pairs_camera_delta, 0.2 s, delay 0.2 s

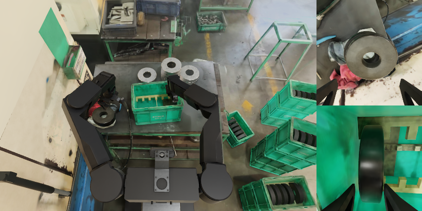R 106 -65 1287, 9 53 84, -99 13 2, 39. L -315 -8 1205, -19 62 76, -37 67 -64, 84. Camera 1245, 0 -51 -86

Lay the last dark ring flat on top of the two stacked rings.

R: position x=-3 y=+8 z=+10 rotation rx=-0.2 ry=+0.0 rz=+0.0 grip=+1 | L: position x=+0 y=+0 z=+0 grip=+1
